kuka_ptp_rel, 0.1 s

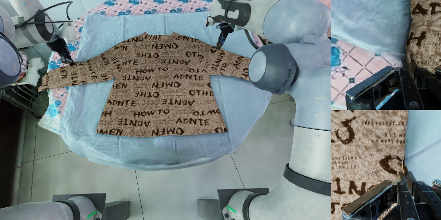R joints -4 61 4 -56 -2 118 114, 781 -329 31, 0 4 -100, 90 -44 -2, 9. L joints 10 46 3 -86 -5 132 -93, 696 454 26, 0 -3 -100, -95 -31 1, 9. Camera 75 -11 718, 43 -2 -90, -3 -100 0

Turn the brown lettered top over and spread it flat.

R: PTP_REL {A1 0.06, A2 -0.18, A3 -0.07, A4 -0.33, A5 -0.07, A6 0.24, A7 0.12}
R: GRIP(0.0)
L: GRIP(0.0)
